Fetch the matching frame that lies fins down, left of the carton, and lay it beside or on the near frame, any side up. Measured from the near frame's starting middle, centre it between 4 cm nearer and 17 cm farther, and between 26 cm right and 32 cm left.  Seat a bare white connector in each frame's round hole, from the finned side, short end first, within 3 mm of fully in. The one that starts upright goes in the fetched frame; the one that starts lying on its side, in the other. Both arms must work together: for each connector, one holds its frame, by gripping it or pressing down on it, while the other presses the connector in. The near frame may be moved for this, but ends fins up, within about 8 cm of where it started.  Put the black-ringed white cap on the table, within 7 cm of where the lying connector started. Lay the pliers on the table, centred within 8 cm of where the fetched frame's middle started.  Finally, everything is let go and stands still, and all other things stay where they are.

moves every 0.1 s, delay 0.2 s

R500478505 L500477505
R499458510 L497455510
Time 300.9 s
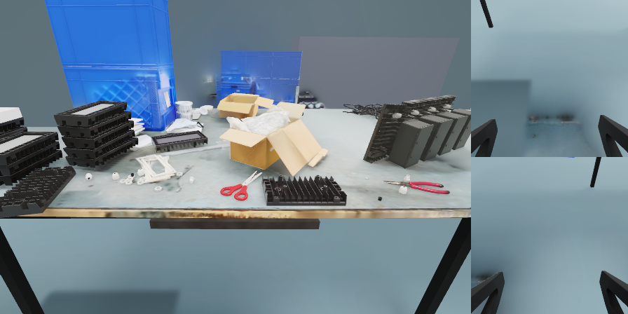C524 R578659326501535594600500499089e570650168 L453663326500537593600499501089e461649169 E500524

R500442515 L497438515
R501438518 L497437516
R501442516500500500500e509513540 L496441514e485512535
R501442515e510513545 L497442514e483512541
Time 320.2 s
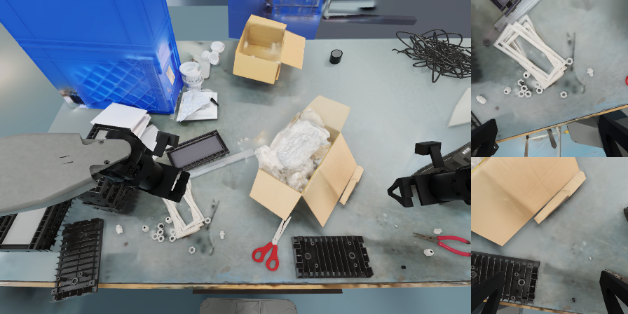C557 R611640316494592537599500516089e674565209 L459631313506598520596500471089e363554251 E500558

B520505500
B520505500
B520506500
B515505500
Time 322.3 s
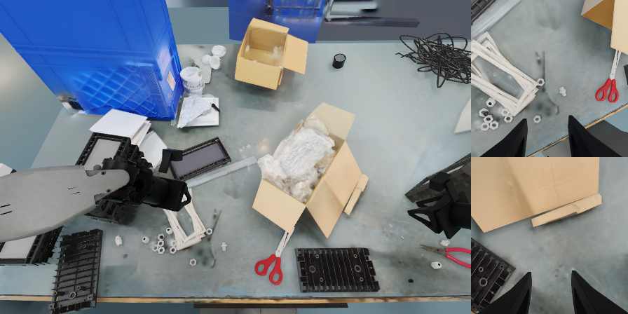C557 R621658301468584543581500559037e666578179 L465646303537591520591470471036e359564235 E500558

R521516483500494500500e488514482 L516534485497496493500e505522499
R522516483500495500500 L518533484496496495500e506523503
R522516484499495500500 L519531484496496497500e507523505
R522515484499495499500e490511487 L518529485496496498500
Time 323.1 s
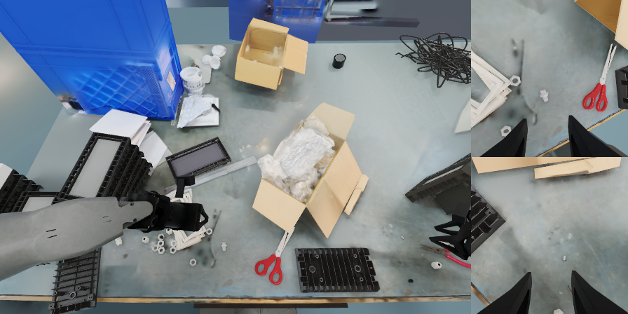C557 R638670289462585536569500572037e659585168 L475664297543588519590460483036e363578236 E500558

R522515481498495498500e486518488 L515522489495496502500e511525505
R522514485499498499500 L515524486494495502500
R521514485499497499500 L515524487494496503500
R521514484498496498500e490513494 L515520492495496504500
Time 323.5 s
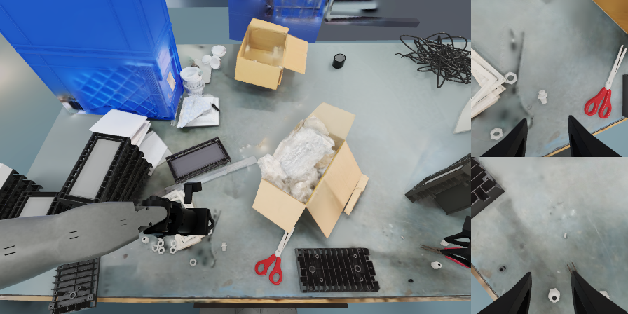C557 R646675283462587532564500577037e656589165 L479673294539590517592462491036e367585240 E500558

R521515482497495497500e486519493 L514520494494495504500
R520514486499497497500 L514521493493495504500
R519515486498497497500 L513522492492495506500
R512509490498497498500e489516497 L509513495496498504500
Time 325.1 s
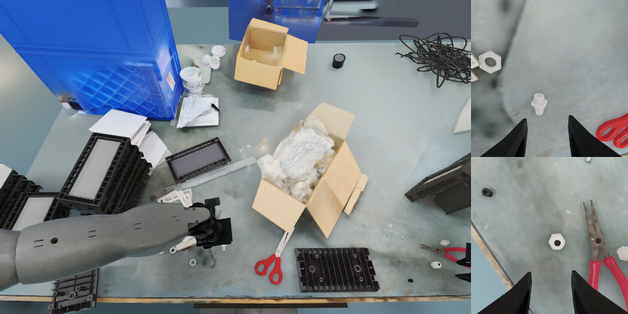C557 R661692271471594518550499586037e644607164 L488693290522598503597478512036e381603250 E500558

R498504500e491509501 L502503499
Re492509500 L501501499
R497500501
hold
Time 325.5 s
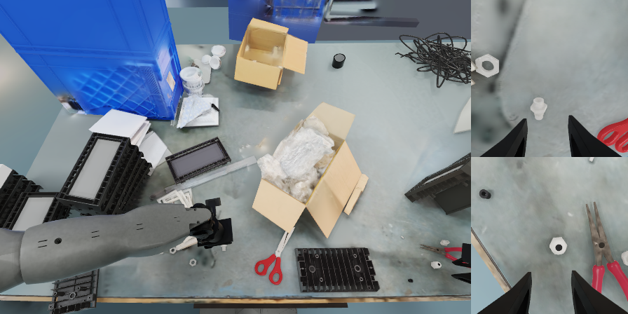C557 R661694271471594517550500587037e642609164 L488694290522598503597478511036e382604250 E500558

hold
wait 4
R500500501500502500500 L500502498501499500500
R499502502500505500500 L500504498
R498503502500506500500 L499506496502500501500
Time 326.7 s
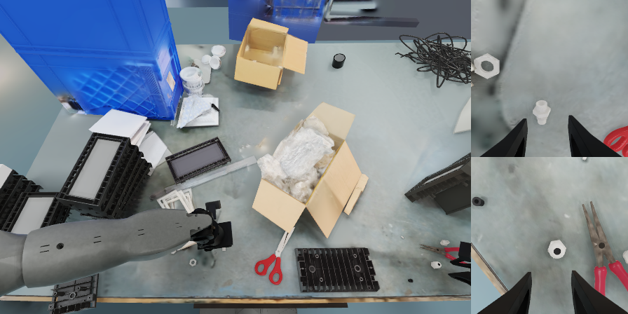C557 R661695272473594520557499582037e638613163 L488697289521598506597478511036e382605249 E500558

R496503502500506500500 L499506497502500500500
R498503502500507500500 L499506498
R498502503500507500500 L499506496502500501500
R497503502500507500500 L499507497
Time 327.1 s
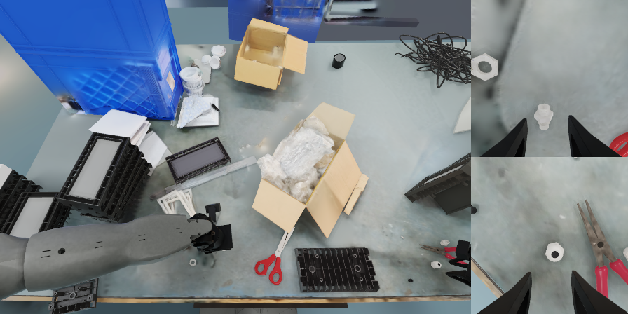C557 R660696273474594522564499577037e634617163 L488700288521597509597478509036e382606248 E500558

R498502502500505500500e490508500 L500505498
R498501502500504500500e489509501 L501505499
R498502503500505500500 L501505501e502505495
R498502502500506501500 L501506501e503506495
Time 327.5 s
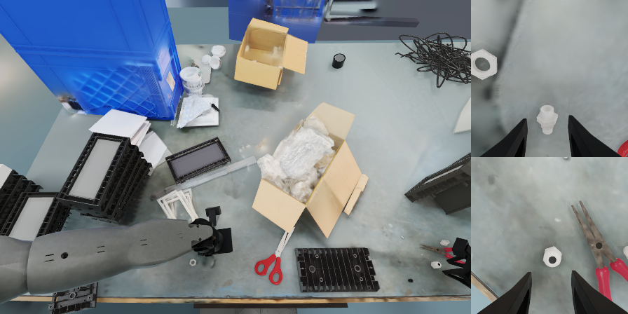C557 R659698273476594524569499572037e631620163 L487702288520597510597479509036e383607247 E500558

R498503502500506501500 L501508497
R498503502500507500500 L501507499
R499502502500505500500 L502505502
R500500500500500500500 L500500500
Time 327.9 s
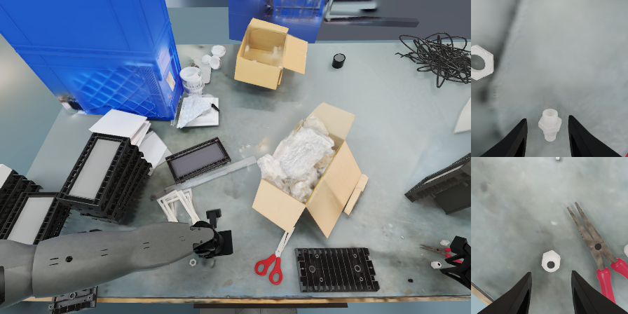C557 R659699274477594526575500566037e629622164 L488705286520598509597479509036e384609246 E500558

R500500500500500500500 L500500500500500500500
L500500501
L499499501
R499504501 L499499503
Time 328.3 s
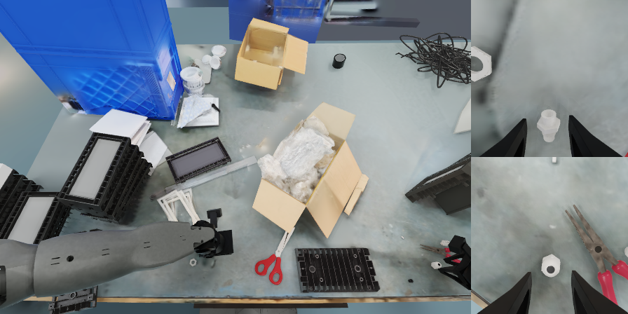C557 R658699274477594526575500566037e628623164 L488705287520598509597479509037e384609246 E500558

R498509502 L499499505
R497512502 L499499505
R496513501 L499499505
R498508501500500500495 L499499505500500500495
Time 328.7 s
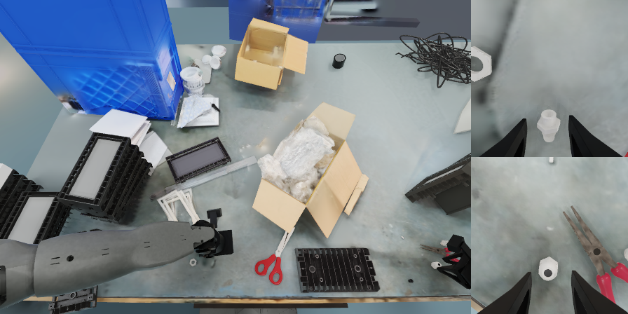C557 R658701275478594526576500565037e627624165 L488705287520598509597479509037e384609246 E500558

R499503500500500500495 L499500504500500500495
R500500500500500500492 L499500503501500500492
R500500500500500500492 L500499503501499500492
R500500500500500500492 L500499503501499500492
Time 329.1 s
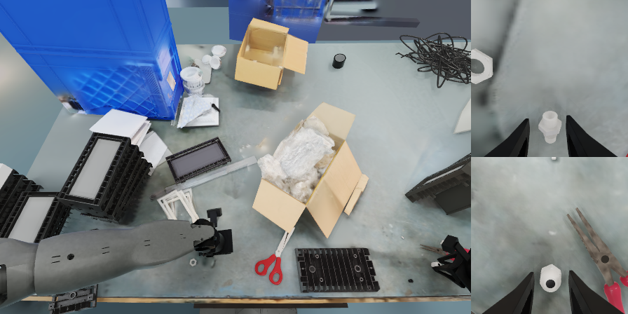C557 R657704275477594526576500565030e627625165 L488705287520598508598480509030e384609247 E500558

R500500499500500500492 L500499501500500500492
R500500499500500500492 L500499500500500500492
R500500499500500500492 L500499500500500500492
R500500499500500500492 L500499500500500500492
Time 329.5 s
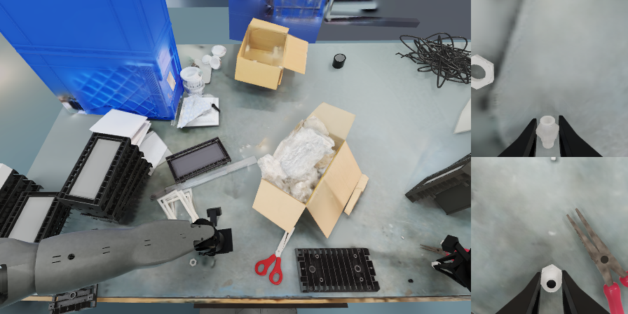C557 R657703276477594526576500566019e627625165 L487705288520598509597480509018e384609247 E500558

R500500500500500500495 L500499500500500500495
R500500500500500500495 L500499499500500500495
R503486496499500501506 L499495499500500500506
R506473493498500502500 L498490499
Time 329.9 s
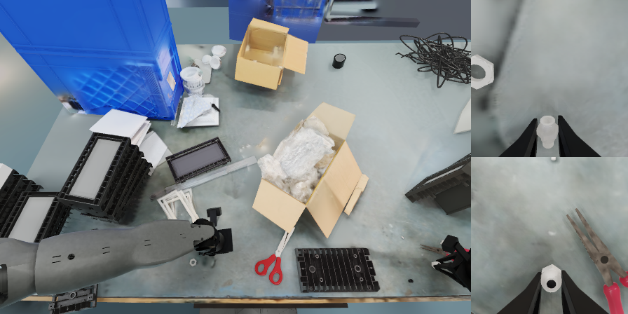C557 R657704276477594526575500566018e627624165 L487705288520598509597480509018e384609247 E500558

R504469494495500508500 L497488499
R501475494491499514500 L497487499
R498477498490499516500 L496489500
R499475502490499516500 L496488501
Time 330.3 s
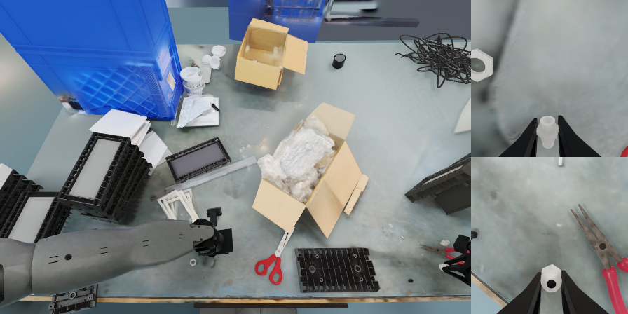C557 R657695271465592519574514565018e631621166 L487703287520598509598480508018e383608247 E500558

R494473504491498516500 L496488501501499498500
R491473505491498516500e531477518 L496489501502499496500
R484474506490499516500e532473517 L495491501503499496500
R480472504488498516500 L495491501503499496500
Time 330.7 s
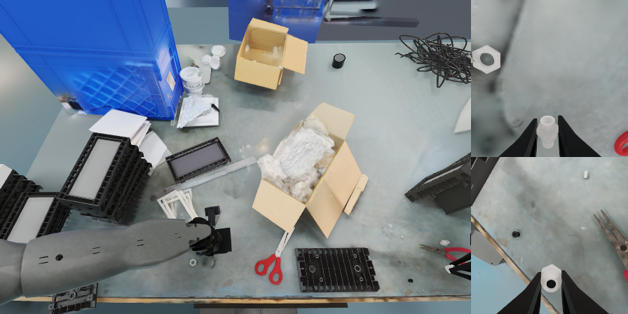C557 R653686272444582508567540563018e639617172 L487699287523597510597477509018e381605245 E500558

R480472505490497514500 L496490501503499495500
R478475507492498513500e522478515 L495490501503499495500
R473479507493499512500e522476512 L494490501503499496500
R478480505493498509500 L494491501503499496500
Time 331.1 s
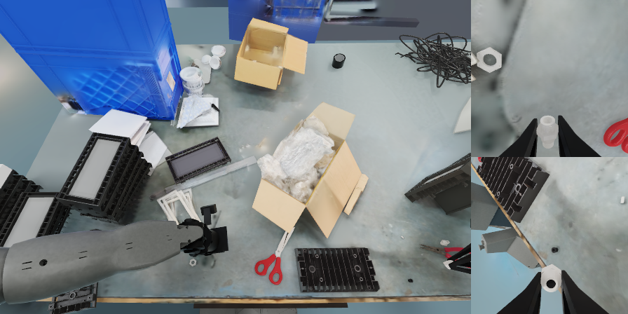C557 R643677274426567496554562557018e648610178 L486695288529595514595469509018e377602243 E500558

R480480506494498507500 L495490501503499495500
R474482506495498508500e514483511 L494490502503499496500
R471485505496498508500e516480511 L494490502503499496500
R476484505495497506500 L495489503503499495500
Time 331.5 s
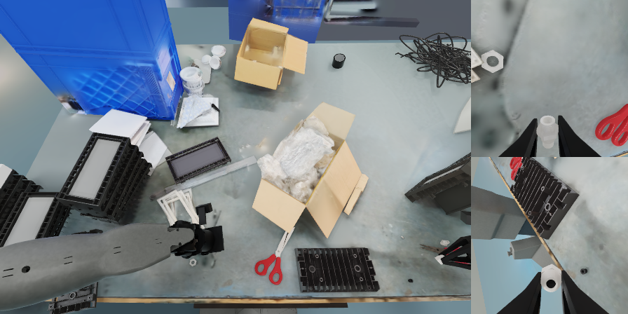C557 R633671276418556490544574552018e653605182 L485692288535592518592463508018e374599239 E500558

R478483507496498505500 L494489503503499496500
R472485506496498507500e510487511 L493490503503499496500
R470485505497499507500e512484511 L495489503503499495500
R474488503496498503500 L495489502503499496500
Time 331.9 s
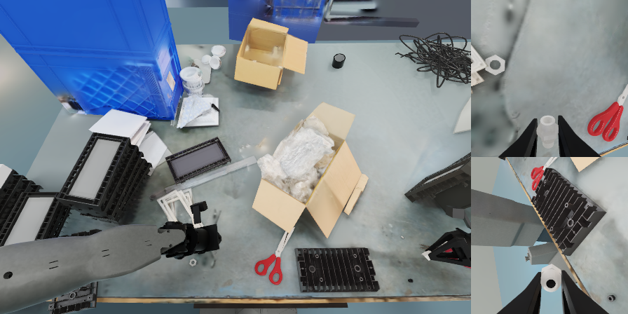C557 R622666277413547485535581548018e657601185 L484688289542588522589456507018e371595237 E500558

R476485507498498503500 L494489502503499496500
R471488506498498505500e507491513 L495489503503499495500
R470489505497499505500e509488514 L494490503503499496500
R473489503497498503500 L494490503503499496500
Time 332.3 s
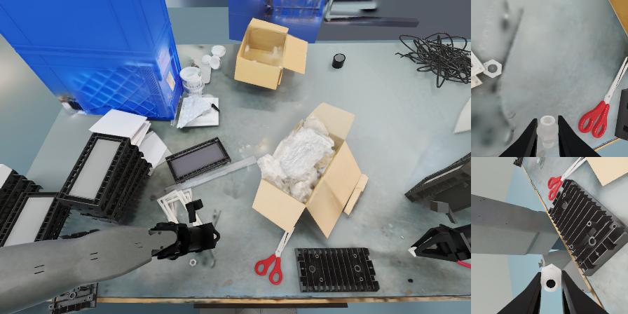C557 R611663279410541482529585544018e659599189 L483684290548584526586449507018e368592234 E500558

R475486508499498502500 L496489503503499496500
R471488507499498504500e504495514 L495489504503499496500
R469491505499498504500e506493515 L495489504503499495500
R472492503498498502500 L495489503503499496500
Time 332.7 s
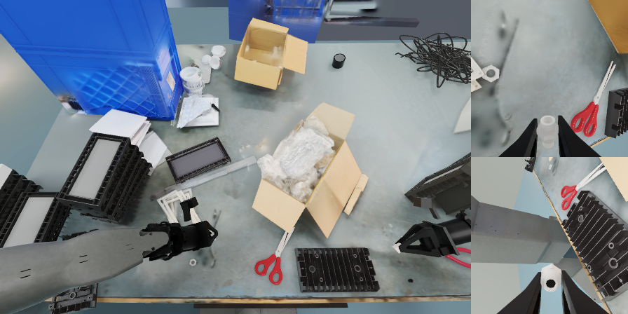C557 R600660280409536479525588541018e660598192 L482680291553580529582444505018e366589231 E500558

R472488508500498501500 L495489503503499496500
R464489507500499503500e499504512 L497487504503499494500
R459492504499499503500e498505513 L495487504504498494500
R475494501 L495491503503498497500
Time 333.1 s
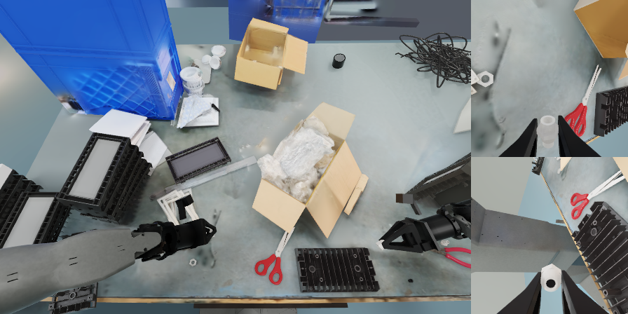C557 R588658281409533477522589540018e660599196 L481676293559574533577437504018e364586229 E500558

R481491506501498501500 L496493501502499498500
R476494506e499503512 L498491503502500496500
R469496503e498503513 L498489504503499495500
R468494501 L496489503503499496500
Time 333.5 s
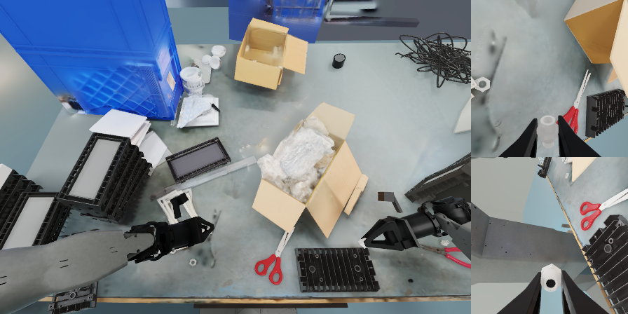C557 R577658282409532475521590539018e659601199 L481672294563569536573432502018e363583227 E500558

R472493505501498500500 L496490502503499496500
R469494504e495508513 L497490503503499495500
R467497501501498501500e496505515 L498490504503499495500
R470496502502498500500 L498491503503499496500
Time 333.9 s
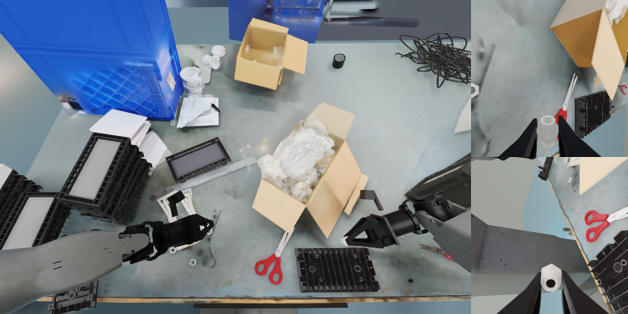C557 R565658282409532473520590539018e656605203 L480668295567563540568427500018e362582225 E500558

R472495505503499499500 L498491503503498496500e498498492
R469496502502498500500e493509513 L498490502503499496500
R467500499501498499500e495506515 L498493499502499496500
R469499501502498498500 L498493498502499496500
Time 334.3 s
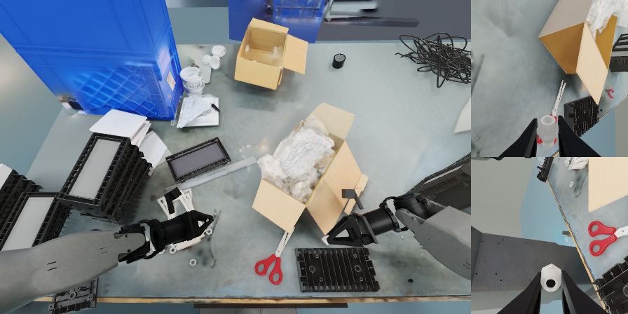C557 R554659282410534472521589541018e654609207 L480663298570556544563423497018e361581223 E500558

R472496506504499498500 L499491501502499495500
R469499501503498499500e491509514 L499491501502499495500
R467502497502498498500e493506517 L499492502502499496500
R471501500503498497500 L499492502503498496500
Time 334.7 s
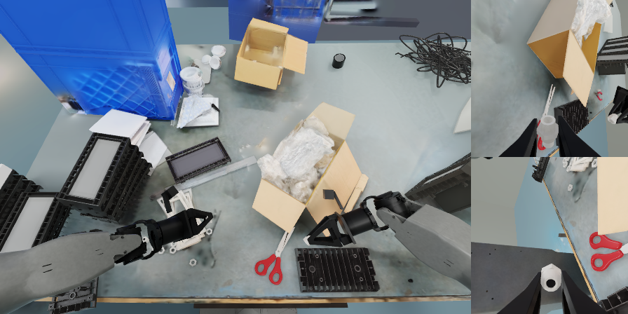C557 R542662282412538472524587543018e650613211 L480660298574550546558418495018e360580222 E500558

R472498504505498497500 L500491502503498495500
R470502500505498497500 L500492501502499495500
R469504497504498497500 L500492501502499496500
R470503498504498496500e491505519 L499492502503499496500
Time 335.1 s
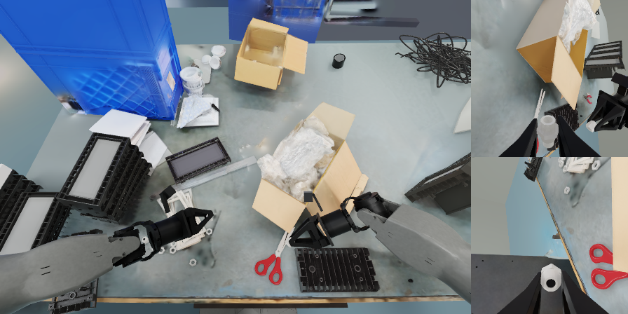C557 R531665282415545472528583549018e647617217 L481657298576543549552415493018e360579221 E500558

R471504498505498495500e492503521 L499492502503499495500
R473503502506498495500 L500492502502499495500
R473504503507498495500 L500492502502498496500
R470507498506497495500e486508519 L500491503503498496500
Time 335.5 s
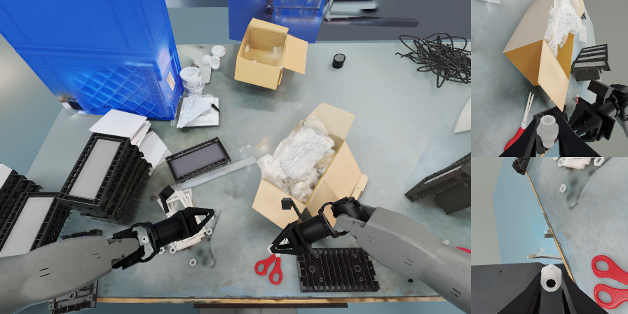C557 R521669281420554474534577554018e642620223 L482654299579535550546411490018e360579221 E500558

R471510494506497494500e487506520 L500491502503499495500
R474509500508498493500 L500492502502499495500
R475508503510498493500 L500493502502498496500
R472510498509497492500e483507520 L501492502503498495500
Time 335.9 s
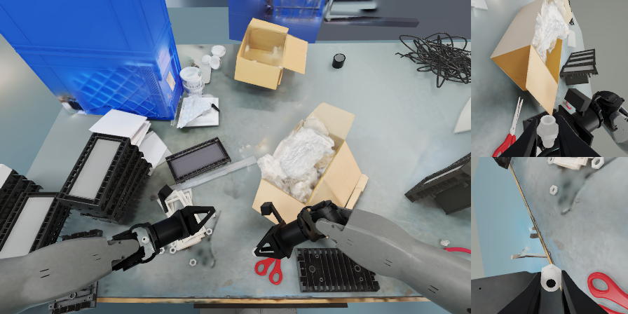C557 R511675279427564477540568562018e637624229 L483650299580528553540409488018e360579220 E500558

R473513493508497491500e484505523 L501491502503499495500
R476511500510497491500 L501492502502499496500
R478512506513498490500 L501491502502499495500
R477516500512497490500 L501491502503499495500
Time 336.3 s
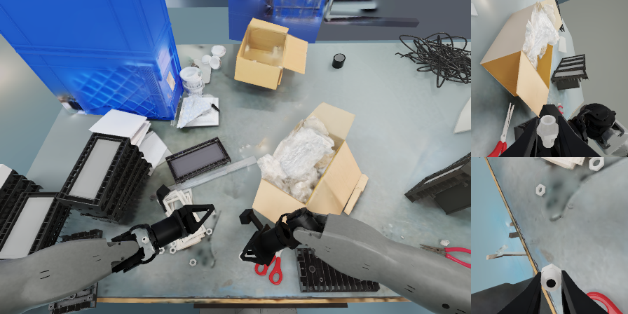C557 R501682278438577484547553571018e630628235 L483647300581521555534407485018e360580220 E500558

R478519495511496489500e478505523 L501493502503498495500
R480519500513497488500e477504525 L501492502502498495500
R483516507514497488500 L501492502502499495500
R484515509515498489500 L501491502503499495500
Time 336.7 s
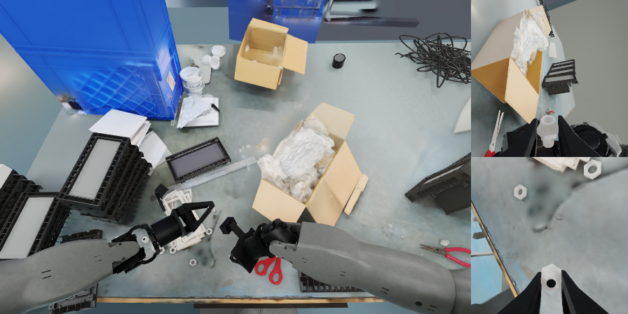C557 R494692276453588496551530581018e621631241 L483644301581513557528406482018e360580220 E500558

R486517504514497489500 L500492503503499496500e502505496
R489517498511497490500e479502518 L501493502502499496500e502505495
R491511499508498493500e484498519 L501497498500499497500
R493505507505499497500 L501500496500500498500
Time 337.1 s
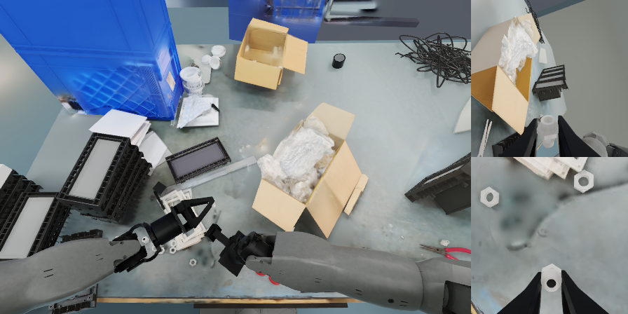C557 R490700277468594513551505586018e613633247 L483639304580504559522405477018e361582220 E500558

R495504511 L500497499501499497500
R497507506e497490519 L500495501501499497500
R498507500e498489521 L500497501
R498503503 L500497500501500499500
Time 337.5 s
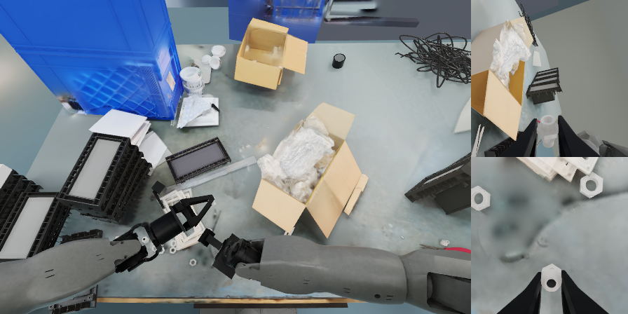C557 R488704280471594518551499586018e609632253 L483638303580501560518404477018e361583219 E500558

R499504505 L500496500501500498500
R499507500 L500496501501499498500
R500508499e497494510 L500497501501499498500
R502508498e499494509 L500498500
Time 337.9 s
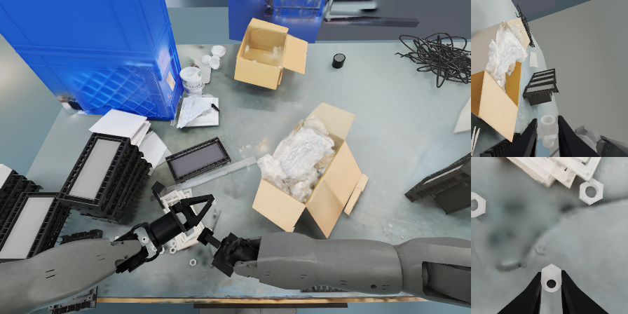C557 R486704282470594519551499586018e608630258 L483637303580499560516404476018e361583219 E500558

R504508495497500499500
R505506498
R505506496
R505506496
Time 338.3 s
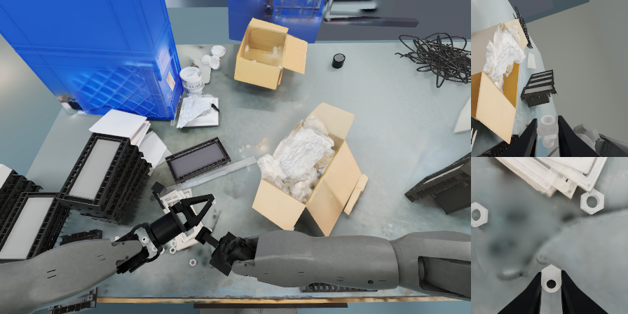C557 R485704282469593519551500586018e607629260 L484637303580498560515404475018e361583219 E500558

R504506496
R504505496
R504506496
R504506496499500499517
R504505496499500499517
R504504496499500499511
R501502494
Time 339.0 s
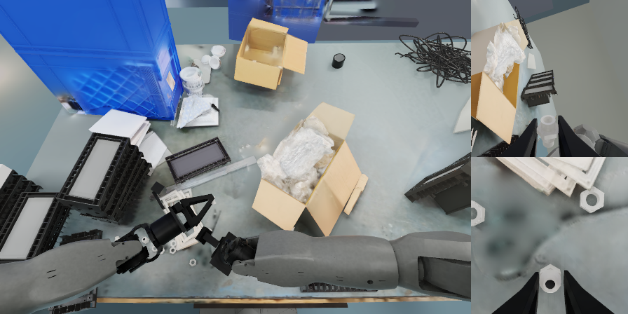C557 R485705283470593520551498586032e607629260 L484637303580498560515404476018e361583219 E500558

R500502494
R500502494
R505488492 L499502502498500497500
R510475490 L498504504495500494500
R511471493498504507500 L496506505495499493500
R509473502498509514500 L494503505497499492500
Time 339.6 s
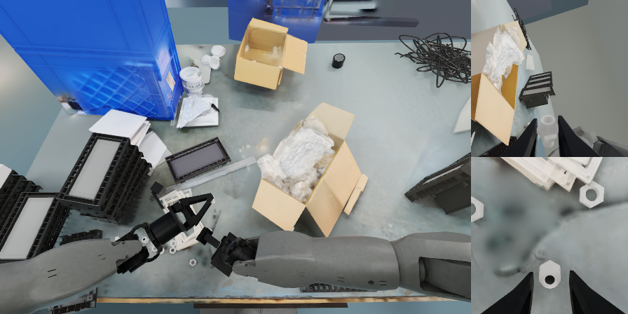C557 R487702279470594517551501586033e609628258 L483638304579496561512403479018e362584219 E500558

R512477506498511516495 L496504504498498491500
R515479505497511515495e534487486 L498504504499498492500
R514477506497511515494 L504505501500497492500
R513474509498510515500 L506505500500497492500e510523492
